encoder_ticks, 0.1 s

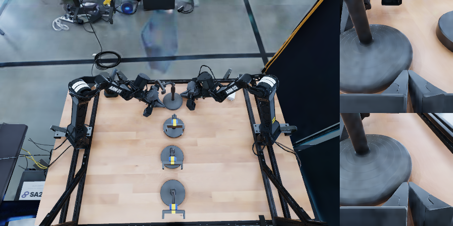R joints -41 121 51 37 -24 -15, 278 -58 13, 22 83 -51, 97 -25 1, 0. L joints 43 121 56 18 47 37, 206 52 16, -22 -83 -51, -97 25 2, 0. Camera -261 18 923, 42 0 -91, -2 -100 0
1585,3429,2627,2473,1778,1875,0,2536,3425,2684,2256,2584,2470,0

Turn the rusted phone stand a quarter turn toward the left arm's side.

1603,3416,2588,2506,1807,1900,0,2558,3436,2716,2197,2611,2527,0
